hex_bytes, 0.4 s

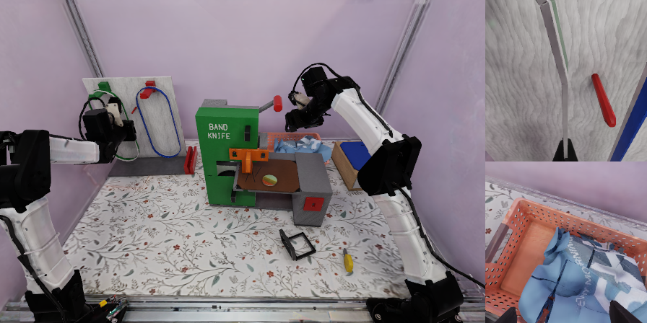R 192 445 729, -22 80 56, 93 0 37, 74. L -426 437 746, -3 18 98, 100 0 3, 2. Camera 647, -1 64 77, 100 1 0

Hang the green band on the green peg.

6EE8CD7D17CB7C98568028147FD7FD80881A8129F1
